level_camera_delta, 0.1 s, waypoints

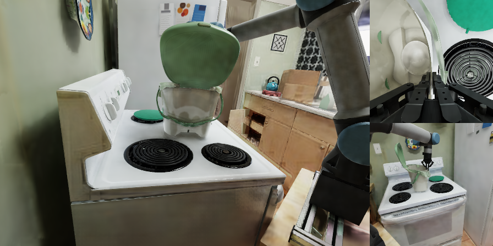R 26 124 888, 3 99 -13, -10 13 99, 4. Camera 321, 3 32 95, 100 -10 0

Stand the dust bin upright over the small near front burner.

R552484457500532501496
